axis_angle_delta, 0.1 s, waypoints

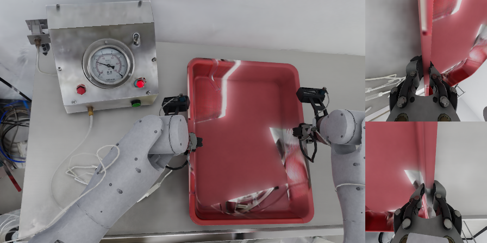R 498 -483 62, 19 -3 -98, -5 -100 2, 13. L 468 -155 59, 10 -44 -89, -4 -90 44, 3. Camera 304 14 862, 27 -17 -95, -4 -99 17

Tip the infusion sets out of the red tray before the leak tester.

right position: -0.3 -0.5 -0.9; rotation: -0.32 0.90 0.31 1.6; gripper: 0.0
left position: -0.1 0.1 -0.5; rotation: 0.95 0.30 -0.01 0.2; gripper: 0.0
